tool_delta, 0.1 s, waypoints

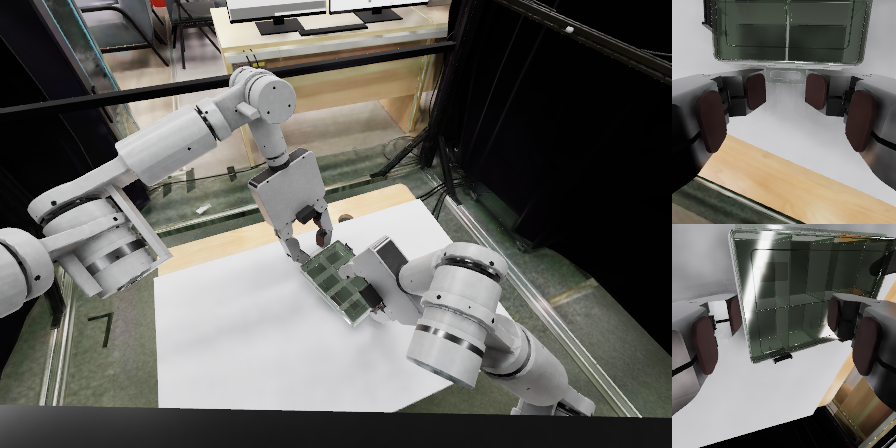R 68 690 362, -19 90 40, -58 -43 69, 101. L -47 712 488, 24 97 -11, -72 10 -68, 40. Base. Head 0 50. Camera 737, 1 77 64, 100 -1 0

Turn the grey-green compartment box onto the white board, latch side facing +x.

R500502501500501501500 L502500501501501499499 B500500500 E500498
